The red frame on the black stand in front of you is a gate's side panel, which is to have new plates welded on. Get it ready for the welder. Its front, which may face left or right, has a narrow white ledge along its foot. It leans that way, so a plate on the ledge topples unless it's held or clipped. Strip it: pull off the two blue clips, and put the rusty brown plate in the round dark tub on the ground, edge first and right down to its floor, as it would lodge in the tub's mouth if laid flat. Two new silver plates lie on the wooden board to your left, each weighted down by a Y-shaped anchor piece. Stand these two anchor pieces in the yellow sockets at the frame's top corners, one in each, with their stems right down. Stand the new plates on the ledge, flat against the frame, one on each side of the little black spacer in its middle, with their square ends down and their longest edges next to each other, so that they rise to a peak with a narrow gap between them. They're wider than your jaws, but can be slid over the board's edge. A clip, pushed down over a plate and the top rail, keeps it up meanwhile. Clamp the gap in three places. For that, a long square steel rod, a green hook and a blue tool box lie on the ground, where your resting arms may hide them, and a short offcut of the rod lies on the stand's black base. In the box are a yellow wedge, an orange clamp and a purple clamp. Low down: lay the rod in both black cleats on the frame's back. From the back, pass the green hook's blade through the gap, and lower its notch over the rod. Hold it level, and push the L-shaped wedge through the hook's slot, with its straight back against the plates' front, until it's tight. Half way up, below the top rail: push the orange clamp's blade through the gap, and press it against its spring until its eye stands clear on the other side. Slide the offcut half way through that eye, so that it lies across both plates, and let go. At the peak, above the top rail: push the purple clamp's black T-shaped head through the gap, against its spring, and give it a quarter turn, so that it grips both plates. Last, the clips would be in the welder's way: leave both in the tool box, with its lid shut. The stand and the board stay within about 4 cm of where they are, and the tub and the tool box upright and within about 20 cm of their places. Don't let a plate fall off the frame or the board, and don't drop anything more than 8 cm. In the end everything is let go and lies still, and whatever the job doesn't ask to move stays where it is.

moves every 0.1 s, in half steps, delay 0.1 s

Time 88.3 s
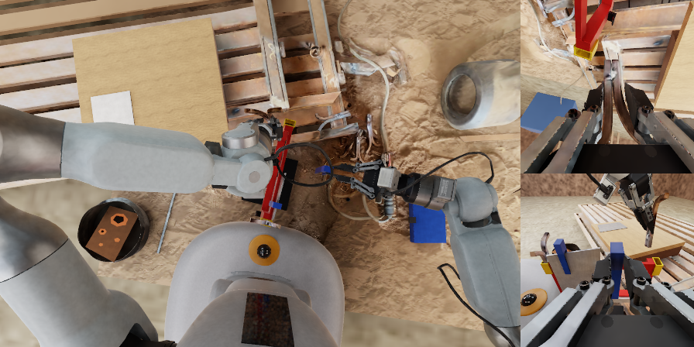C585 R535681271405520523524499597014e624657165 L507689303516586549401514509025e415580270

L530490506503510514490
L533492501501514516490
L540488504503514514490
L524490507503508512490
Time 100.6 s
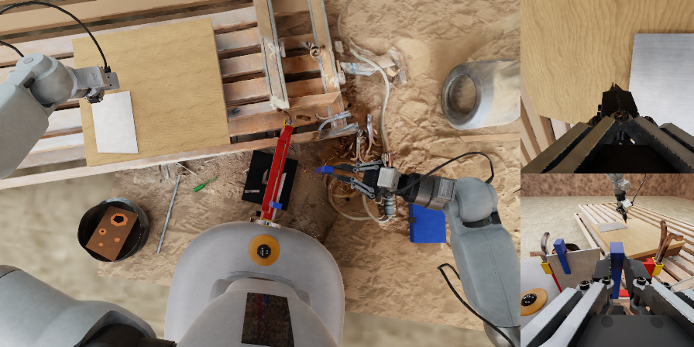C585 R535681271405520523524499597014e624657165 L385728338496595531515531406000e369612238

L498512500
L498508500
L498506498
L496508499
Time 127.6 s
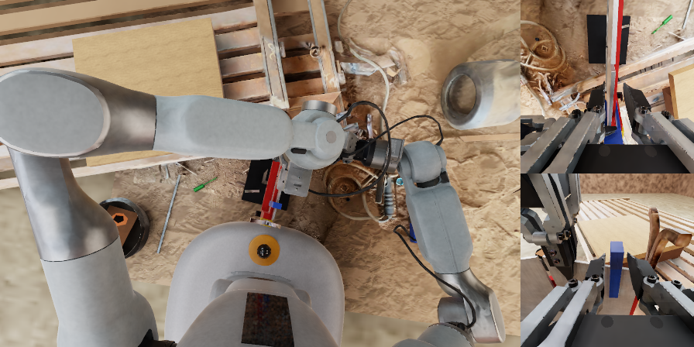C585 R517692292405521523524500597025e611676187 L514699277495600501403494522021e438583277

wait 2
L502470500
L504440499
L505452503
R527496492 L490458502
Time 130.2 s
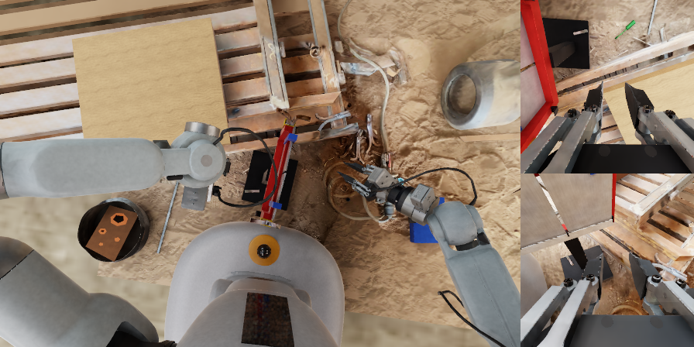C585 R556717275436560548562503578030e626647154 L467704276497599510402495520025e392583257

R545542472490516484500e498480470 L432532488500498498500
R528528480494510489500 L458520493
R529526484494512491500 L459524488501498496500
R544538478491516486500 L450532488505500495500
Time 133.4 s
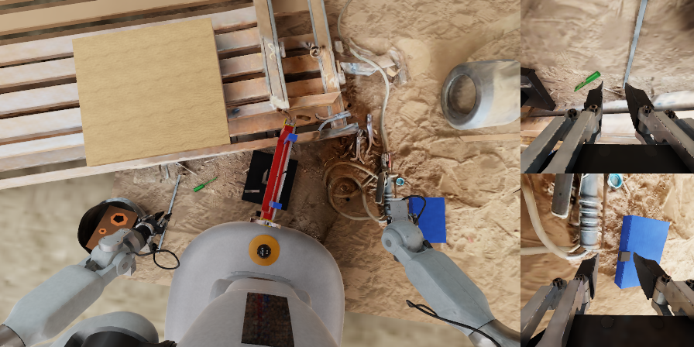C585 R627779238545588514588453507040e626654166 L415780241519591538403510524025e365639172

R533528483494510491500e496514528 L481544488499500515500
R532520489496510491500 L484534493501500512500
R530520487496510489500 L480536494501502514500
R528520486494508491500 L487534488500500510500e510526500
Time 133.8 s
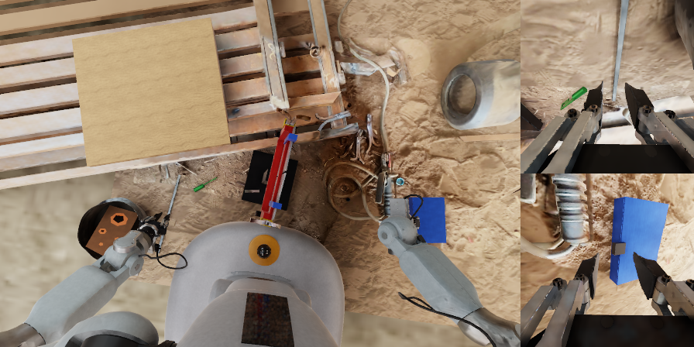C585 R633784235552585507585447502040e624659170 L412788240509592538403500525025e369647169

R522518487495506495500e503500532 L486528491500500510500
R523512491497506495500e510492537 L490524492500502508500
R523506495498504492500 L492520493499500506500
R518506496499504494500 L491516494
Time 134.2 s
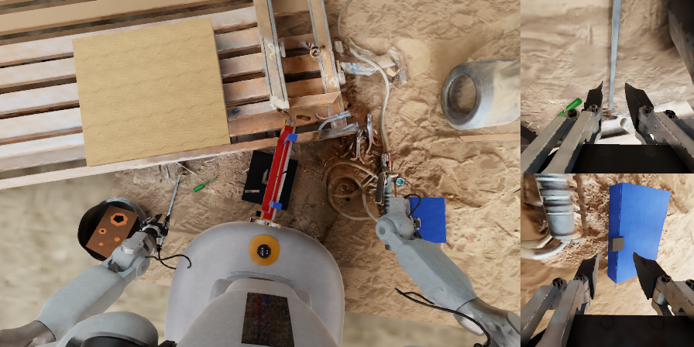C585 R636787233556583503583444500040e623661175 L410793239504592539403494525025e371651169

R511508496 L492514493499500504500
R513508495497504497500e506492529 L492514493499502506500
R513508495497504497500e508490535 L496514493
R516502501499502494500 L496514493499500504500
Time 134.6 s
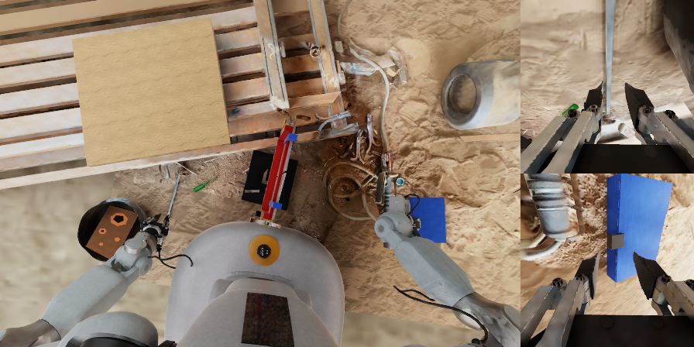C585 R637789233556583500583444499040e623661177 L409795239502592539404491525025e372653169

R514500497 L497508495
R506502499 L499504496
R504500499 L499502496
L499502496
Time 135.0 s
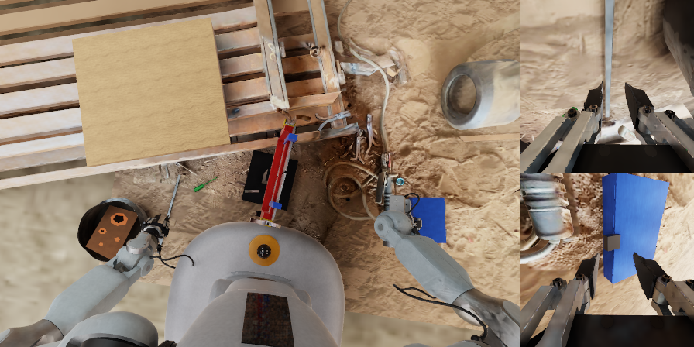C585 R639789232558581499581442499040e623661179 L408796238500592538404490525025e373654169

L499502496
L499502496
L499502496
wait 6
R519522502500498502500
R538546506
R534532505
R527530502e496504528
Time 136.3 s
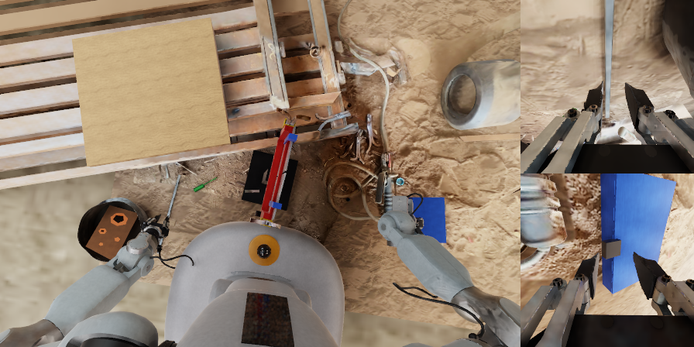C585 R644795232557582499582443499040e622662181 L408796238500592538404490525025e373654169

R528540504e493508532
R521526502
R509506502
R501486504
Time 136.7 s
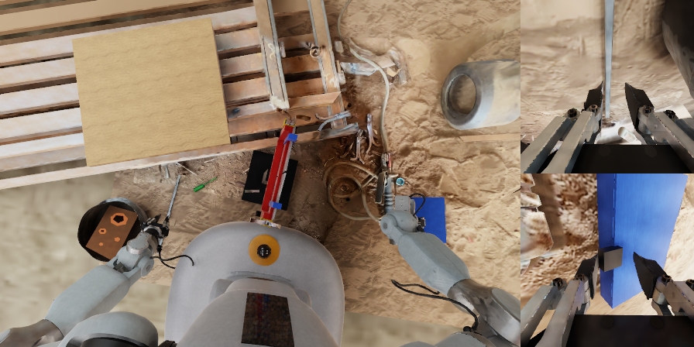C585 R647800232557582499582443499040e622663184 L408796238500592538404490525025e373654169

R503474505501498504500
R507458505501498506500
R509448504501500506500
R519436504501500506500e536432496
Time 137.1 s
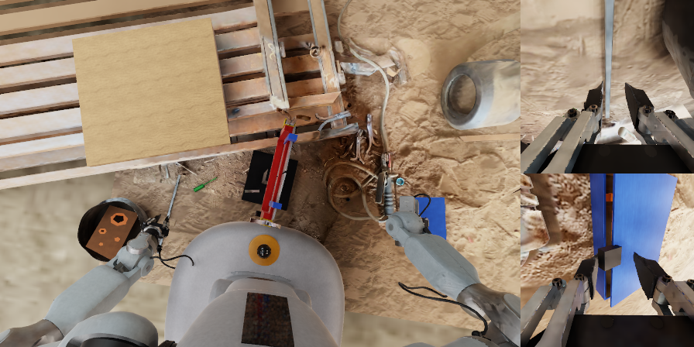C585 R648793232554584500584446499040e626656183 L408796238500592538404490525025e373654169

R526428507500500508500e540420496
R541422508500498508500
R550422506502498510500
R562430505502500510500
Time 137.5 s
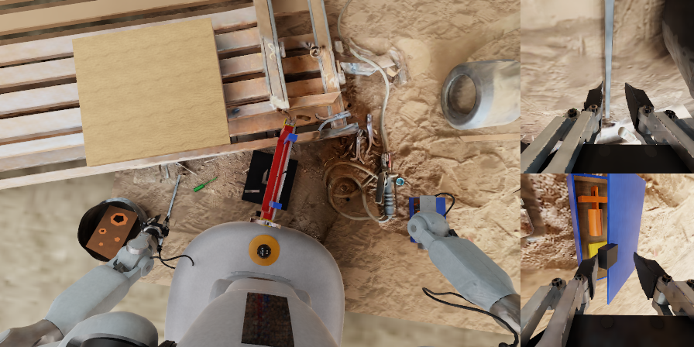C585 R654779232547588500588453499041e632642180 L408796238500592538404490525025e373654169

R573438505502500508500
R573454505502500508500
R577464504499500506500
R556476502
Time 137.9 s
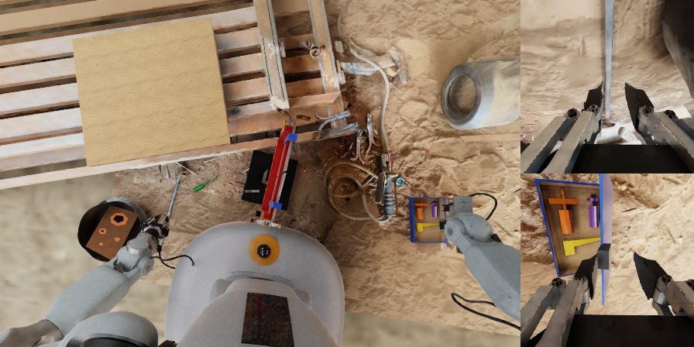C585 R668770232541591500591459500041e636631176 L408796238500592538404490525025e373654169

R556484502501502504500
R558492502500500510500
R553490499
R549496498500502500500
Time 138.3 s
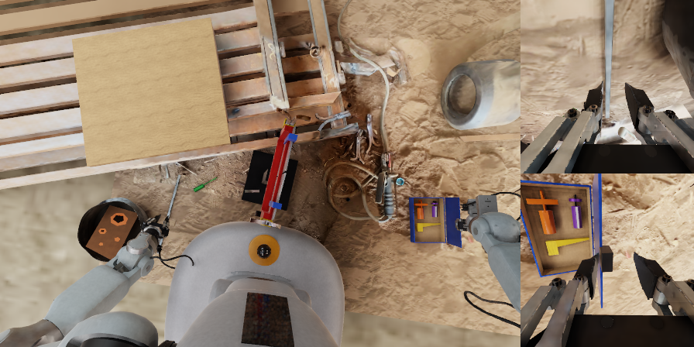C585 R679767232538593500593462499041e636629176 L408796238500592538404490525025e373654169

R537506502501500506500
R537502502
R535502501500500502500e501500516
R523508503e500502518
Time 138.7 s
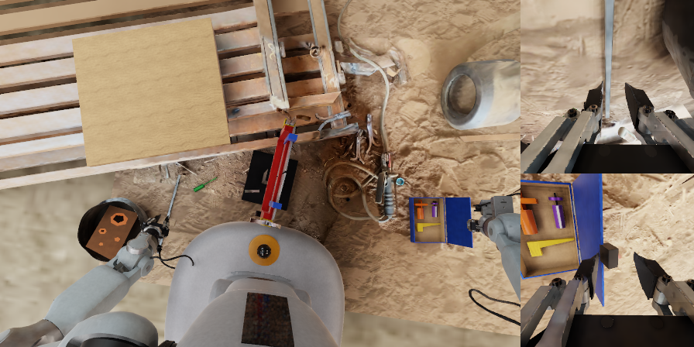C585 R685769232534594501594466499041e636629177 L408796238500592538404490525025e373654169

R525504503500500502500
R515504503
R513504501
R511506502498500502500
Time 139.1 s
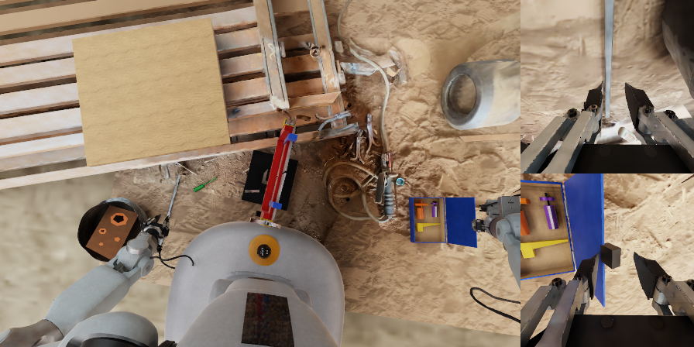C585 R689770232533594501594467499041e636630180 L408796238500592538404490525025e373654169

R511506504
R513504503
R509504502500500502500
R507504503
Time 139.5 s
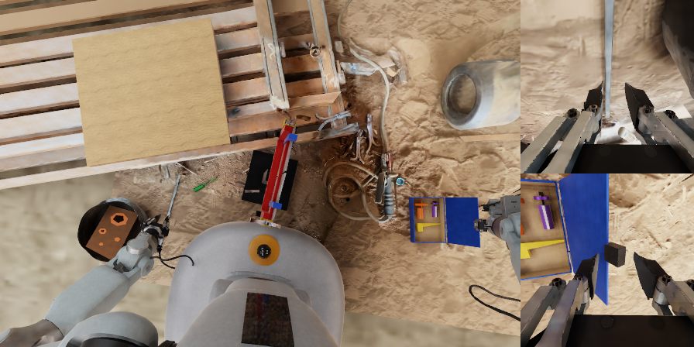C585 R691771232532595500595468499041e635631181 L408796238500592538404490525025e373654169

R507502503
hold
R497500505
R497500505
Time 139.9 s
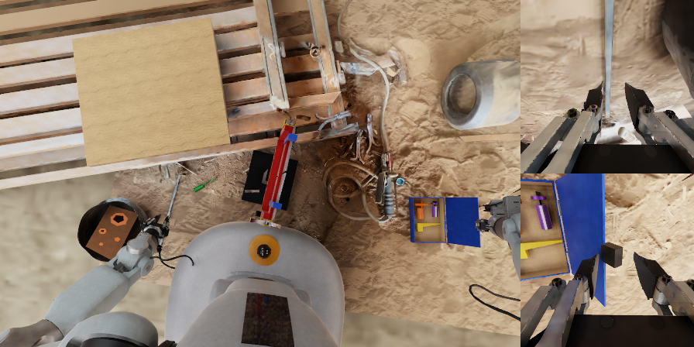C585 R692771232531595500595469499041e635632181 L408796238500592538404490525025e373654169

R499500504
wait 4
L506524509502500491500
L510548516505498485500
L500548518502498491500
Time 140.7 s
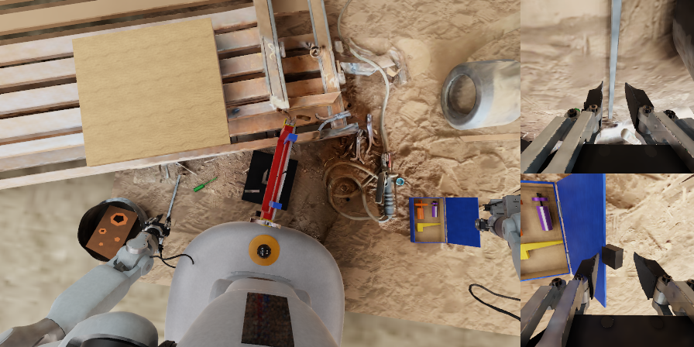C585 R692771233531595500595469499041e635632181 L410800240506591540403496525025e374657169

L495538515
L499524515
L500516508
L501508504
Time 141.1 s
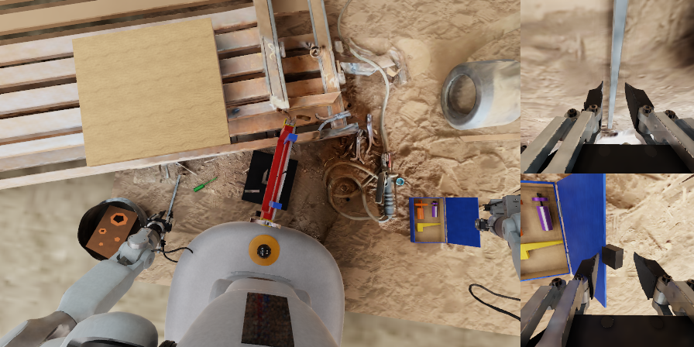C585 R692771233531595500595469499041e635632181 L410806242506592540403496524025e377662170

L501502504
L500500502500500500474
L500500502500500500474
L500500502500500500484
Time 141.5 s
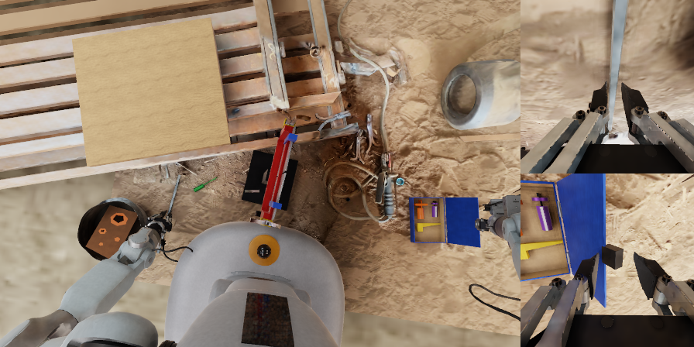C585 R692771233531595500595469499041e635632181 L410807242506592540403496524010e377662170

L500500502502500500491
L500500502502500500491
L500500502500500500491
L500474502
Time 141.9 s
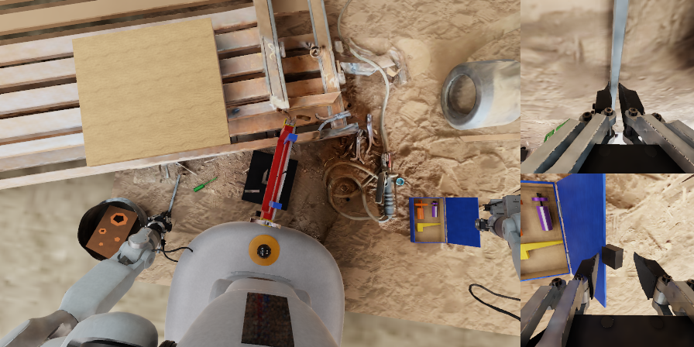C585 R692771233531595500595469499041e635632181 L410807242506591540403496524010e377661170

L500450502
L503434505
L506434509
L508460507
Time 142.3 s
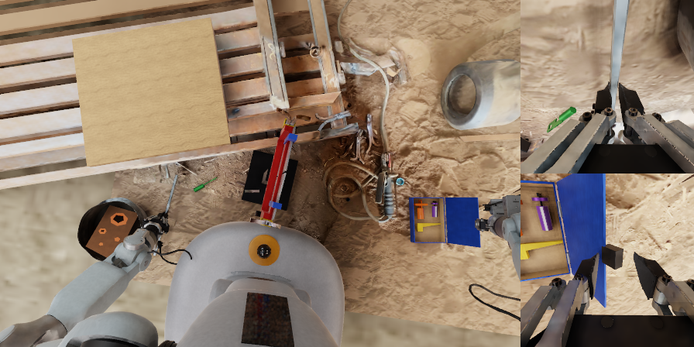C585 R692771233531595500595469499041e635632181 L409796241506592539403496524010e373656170

L506484507
L503496503
L499496504
L499496504
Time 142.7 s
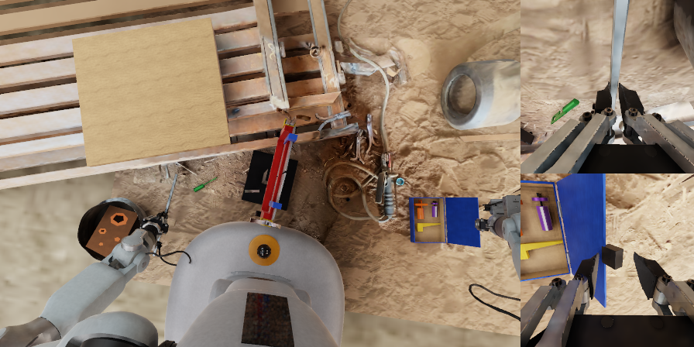C585 R692771233531595500595469499041e635632181 L410795242506592540403496524010e372653170

L498496502
hold
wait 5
L513466503493506487491
L526434507488512472491
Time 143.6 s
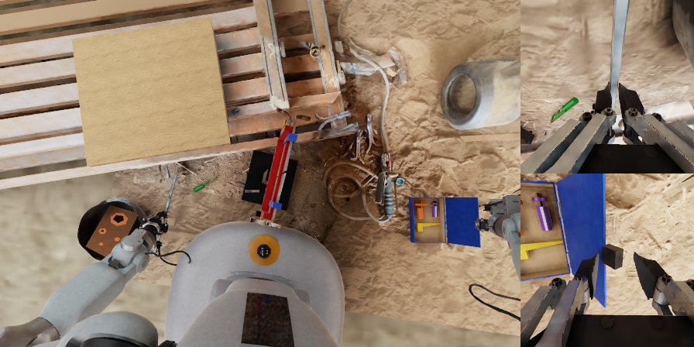C585 R692771233531595500595469499041e635632181 L411792241511592537403501525010e369649172

L528416518487514468491
L531418512485514468491
L530418506486514470491
L528420506486514470491
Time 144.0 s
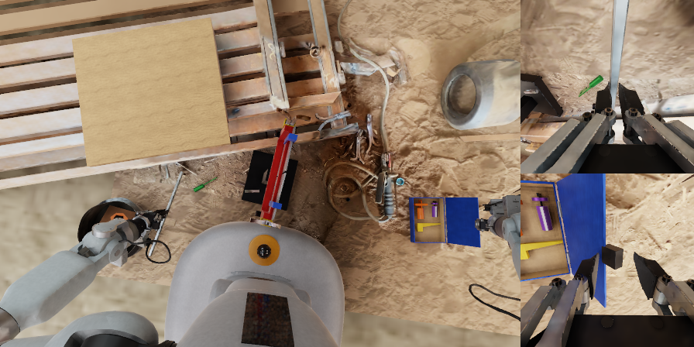C585 R692771233531595500595469499041e635632181 L417774244535590526409526533010e361632184

L534422505487512468491
L532424505487508468491
L531428500487506468491
L531430500489504468491e499472515
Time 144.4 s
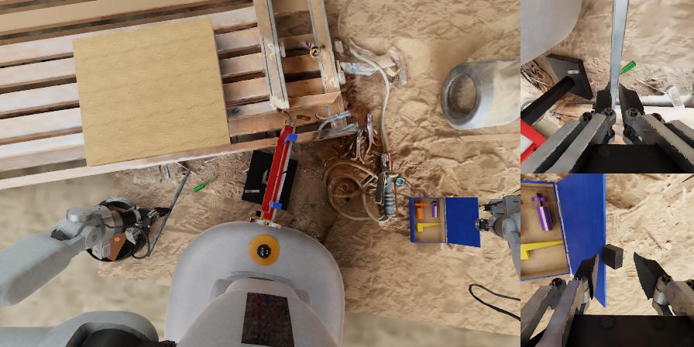C585 R692771233531595500595469499041e635632181 L425757245558580514422551535010e358619195

L534432497489502468491e499492486
L536432498489498468491
L541432499489494466491
L543434499491494465491
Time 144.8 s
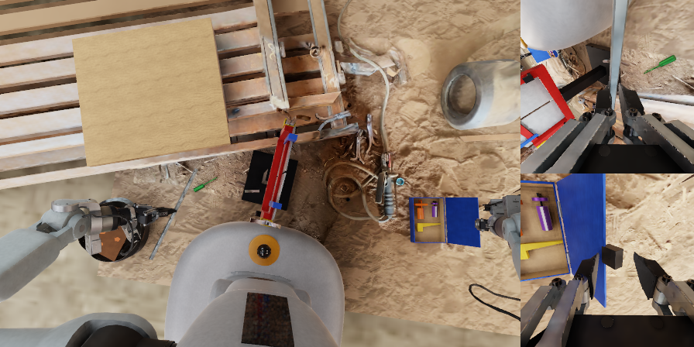C585 R692771233531595500595469499041e635632181 L434742245577563509437572530010e358617196

L545438501491492467491
L550442504491492469491
L555450511491494469491
L561456516490494471491e527458684
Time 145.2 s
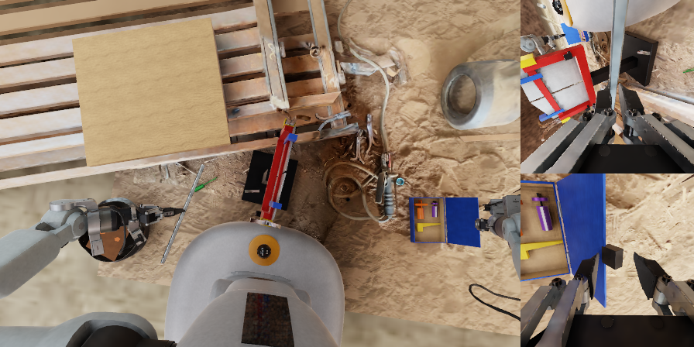C585 R692771233531595500595469499041e635632181 L446729247589543511455587522010e360616205

L557470517489496478491e538476670
L563484507490500480491
L543486509493498485491
L541490522495498487491
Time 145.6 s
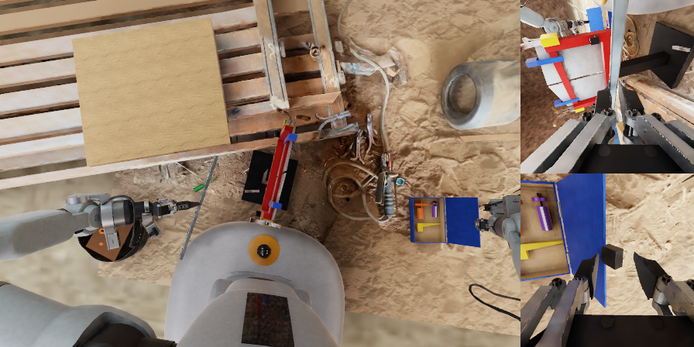C585 R692771233531595500595469499041e635632181 L457724251594531512468593515010e365614230

L550490532495496485491
L550492532495498487491
L548496533496498489491
L551500538496496491491
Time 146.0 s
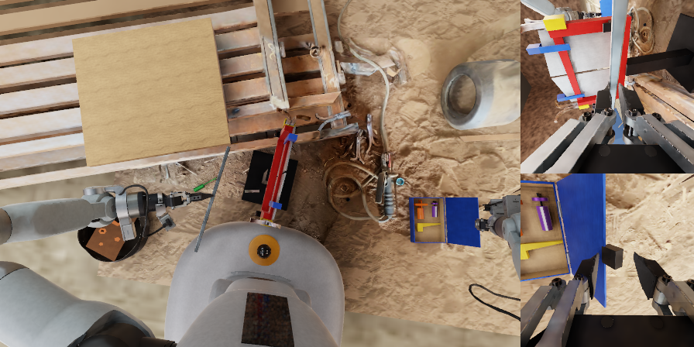C585 R692771233531595500595469499041e635632181 L467723258597523513476597510010e371618241

L556498543496498491491
L532500524497500495491e534512546
L532500526496498493491e537512547
L542504534496498491491
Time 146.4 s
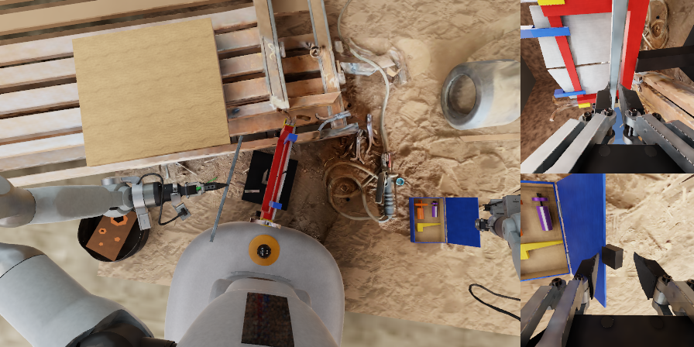C585 R692771233531595500595469499041e635632181 L476723265597518515481598507010e378623250

L554500542498498490491
L533500528497498495491
L534500525497498495491e539512537
L546504535496498493491e553520546
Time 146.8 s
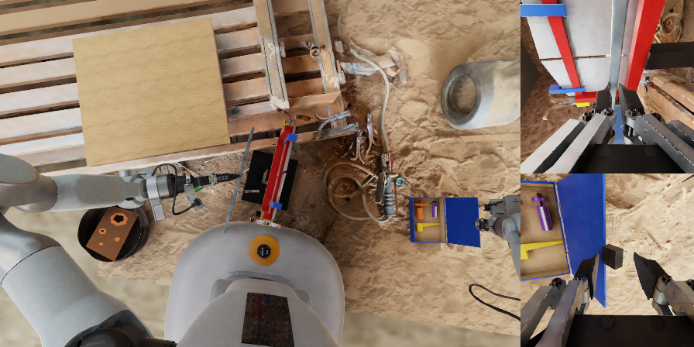C585 R692771233531595500595469499041e635632181 L485723272598513517486599504010e385627257

L552500534498500490491
L530502524499498494491
L526504507
L531506500e534506524
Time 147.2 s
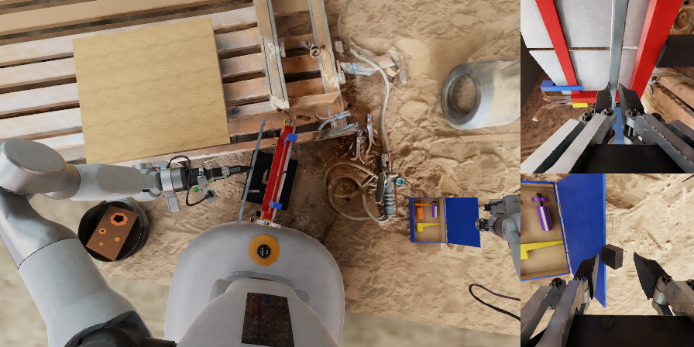C585 R692771233531595500595469499041e635632181 L494724276598509517490599503010e392631263

L532504497e538506527
L525502495
L516500499
L514502497
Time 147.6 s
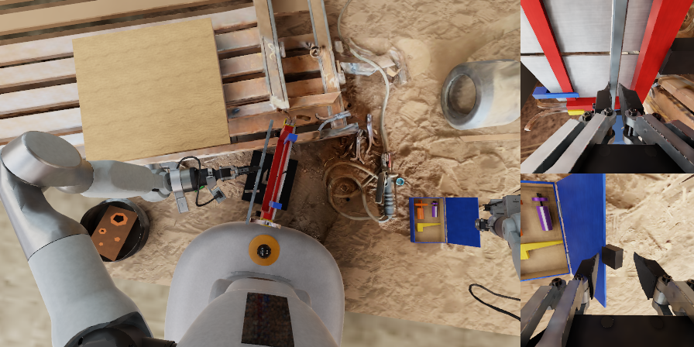C585 R692771233531595500595469499041e635632181 L499725276598509517490599503010e398632266

L514500499498500498491e524502515
L514500499e526502517
L512498497
L508500500
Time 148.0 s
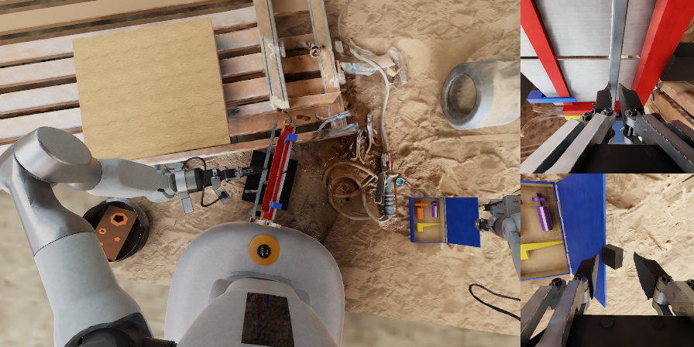C585 R692771233531595500595469499041e635632181 L502726275598509517490600502010e401633268

L508500500
L504498501
Le509500506
Le509500506
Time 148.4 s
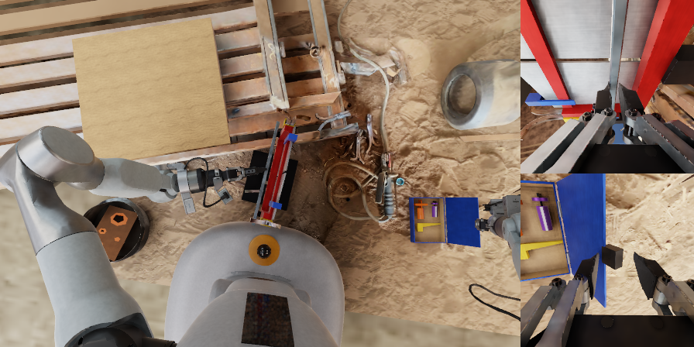C585 R692771233531595500595469499041e635632181 L503726275598509517490600501010e402633269

hold
L498496502
hold
hold
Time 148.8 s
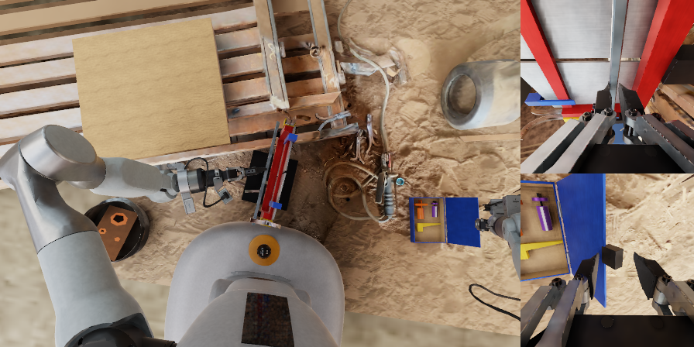C585 R692771233531595500595469499041e635632181 L503726275598509517491600502010e403633269

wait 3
L502500500
L508498500
L514498499
L516498499
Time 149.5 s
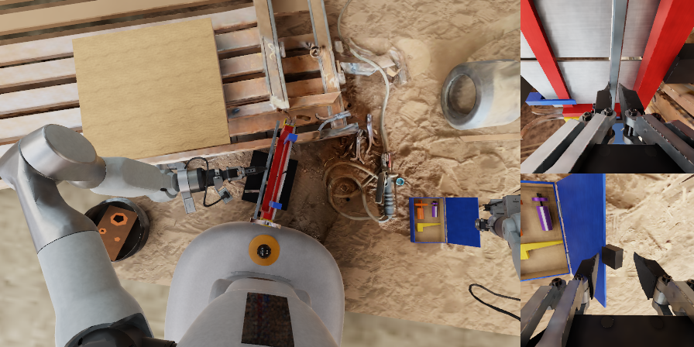C585 R692771233531595500595469499041e635632181 L504726275598509517490600502010e403633270

L518496498
L518496498502500498491e521502512
L514498499e523502511
L510500498
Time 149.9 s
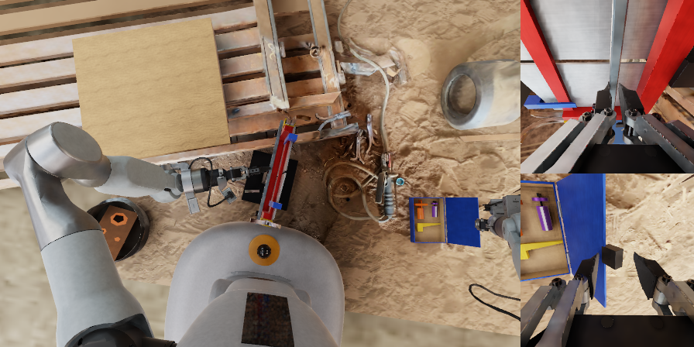C585 R692771233531595500595469499041e635632181 L506726276598508518491600502010e405633271

L508500498
L505500497
L500500500
hold
hold
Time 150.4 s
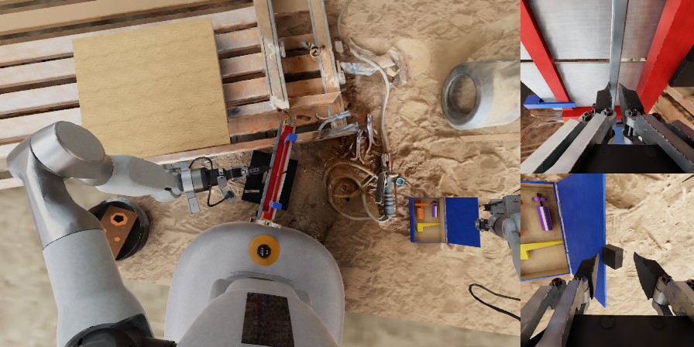C585 R692771233531595500595469499041e635632181 L506726276598508518491600502010e406633271

hold
L499500496
L501498496
L503498493
L500498492498500502491
L503500493
L505500495
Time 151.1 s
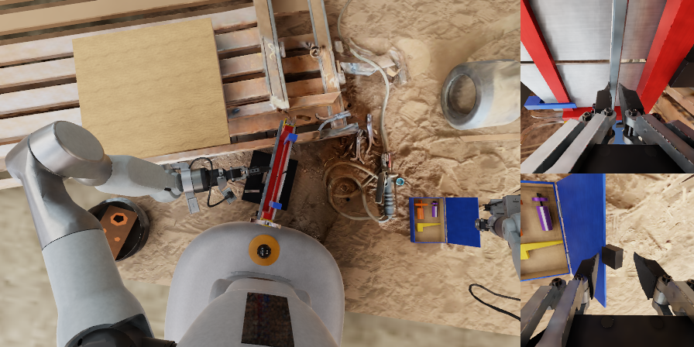C585 R692771233531595500595469499041e635632181 L506725275598509517491600502010e406633271

L503502497
L503502495
L503502495
L503504495e511504506
L501508496e513508505
L501512496
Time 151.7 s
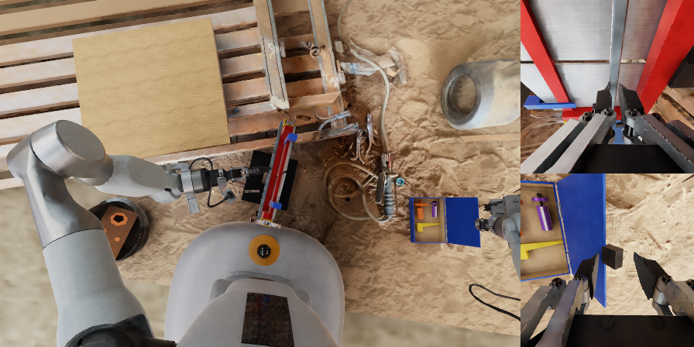C585 R692771233531595500595469499041e635632181 L506726275598509518491600502010e407633272

L499510496
L499510496
L500512498
L502510498
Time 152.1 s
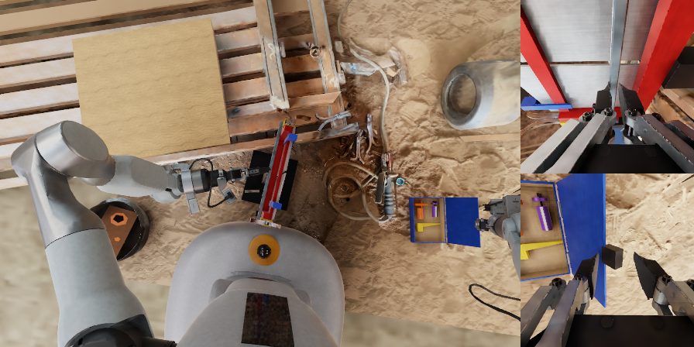C585 R692771233531595500595469499041e635632181 L506728275598509517490600502010e408634272

L502508500
L502510500
L500508500
L502504500
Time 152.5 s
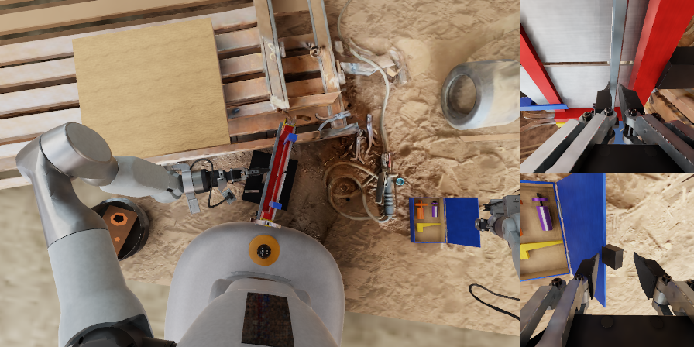C585 R692771233531595500595469499041e635632181 L506730275598509517490600502010e408636272

hold
hold
hold
L500500500
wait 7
R487472499500498500500 L500500500500500500515
R477444499 L500500500500500500515
R480450502502496500500 L500500500500500500512
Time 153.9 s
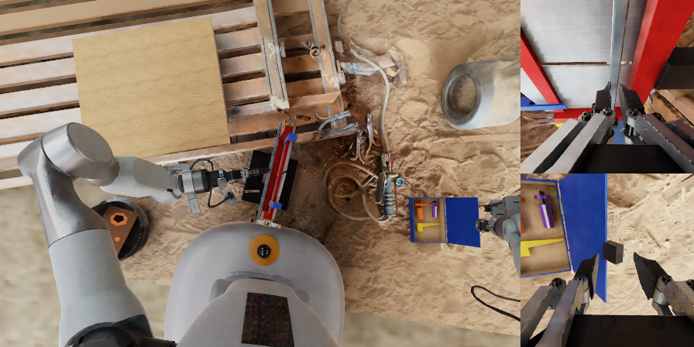C585 R690764232532595500595468500041e636627178 L506730275598509517491600502021e408636272

R471476500502482500500 L498502500500500502505
R463492489500472498500
R460500476498466498500
R458506476497462497500 L498502500
